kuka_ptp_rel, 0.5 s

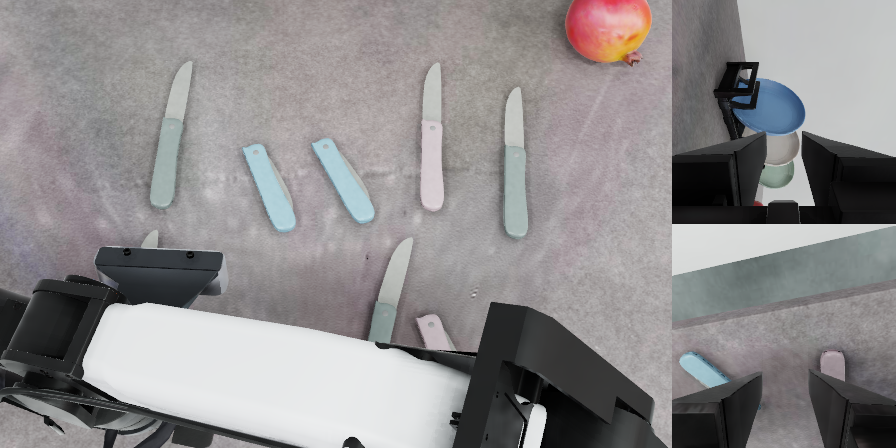R joints 71 128 102 -65 9 83, 160 100 41, 15 -6 -99, 20 98 -3, 34. L joints 17 97 14 84 38 91, 364 297 142, 93 -37 0, 1 0 100, 26. Camera 2 -15 723, 41 -2 -91, -1 -100 2

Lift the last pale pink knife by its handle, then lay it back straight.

R: PTP_REL {A1 -3.22, A2 -15.52, A3 -23.49, A4 9.39, A5 -0.38, A6 -7.93}
R: GRIP(35.2)
L: PTP_REL {A1 0.03, A2 0.05, A3 -0.06, A4 0.11, A5 0.04, A6 0.00}
L: GRIP(26.0)
